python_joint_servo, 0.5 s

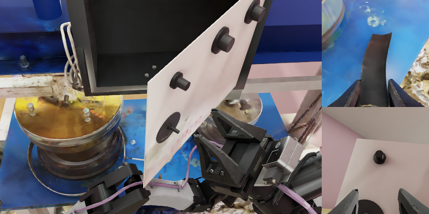R joints 99 44 55 39 21 -42, 27 -97 611, 26 65 72, 80 -56 22, 41. L joints -71 150 108 6 -19 -13, 263 -297 22, 55 -62 -55, -75 -66 0, 29. Camera -248 2 970, 66 -6 -75, -5 -100 5
right.servo_j([1.731, 0.763, 0.967, 0.673, 0.367, -0.733])
right.gripper.move(0.041)
left.servo_j([-1.244, 2.611, 1.877, 0.108, -0.332, -0.229])
left.gripper.move(0.029)

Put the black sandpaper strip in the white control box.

right.gripper.move(0.042)
left.servo_j([-1.245, 2.612, 1.881, 0.114, -0.339, -0.236])
left.gripper.move(0.000)
